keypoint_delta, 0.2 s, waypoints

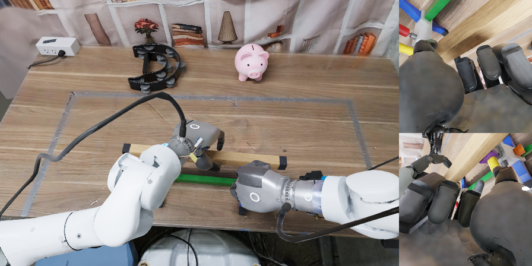R 124 612 252, 7 71 70, 100 -1 -8, 24, tips -37 -148 233, -35 -179 233, -9 -140 134, 11 -142 126, 27 -153 114. L 43 609 313, 25 97 -1, 9 -1 100, 39, tips -43 145 229, -41 192 229, -13 148 138, 9 151 137, 24 157 119. Camera 786, 0 85 53, 100 0 0

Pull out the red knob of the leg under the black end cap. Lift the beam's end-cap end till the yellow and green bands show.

R500500500496500500505500500t500499500i500501500l500500500 L500500499500499504499499495
